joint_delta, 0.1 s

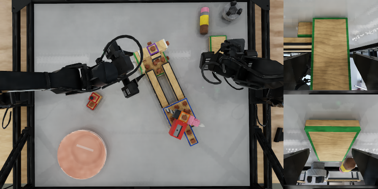R joints -21 75 20 -18 32 62, 156 -303 20, 58 2 -82, -4 100 0, 78. L joints 9 107 45 25 -13 -9, 106 13 73, 34 -75 -57, 91 41 1, 76. Camera -5 -6 716, 1 1 -100, -1 -100 -1

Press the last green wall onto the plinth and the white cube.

R496509498513499493501 L501513508506501505501
